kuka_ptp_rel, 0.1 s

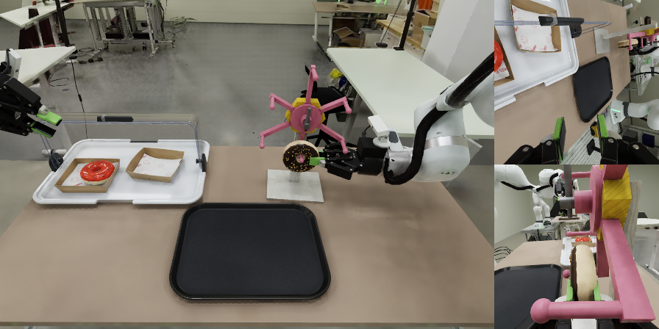R joints 14 21 -19 -126 96 85 -145, 540 -173 136, 9 100 0, 100 -9 0, 25. L joints -68 -51 77 -120 -7 107 14, 492 430 254, 3 -81 -58, -12 -58 81, 43. Camera -56 14 581, 79 -2 -62, -1 -100 2

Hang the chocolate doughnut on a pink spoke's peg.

R: PTP_REL {A1 -0.01, A2 0.07, A3 0.04, A4 0.00, A5 -0.05, A6 -0.21, A7 -0.06}
R: GRIP(46.7)
L: GRIP(42.6)
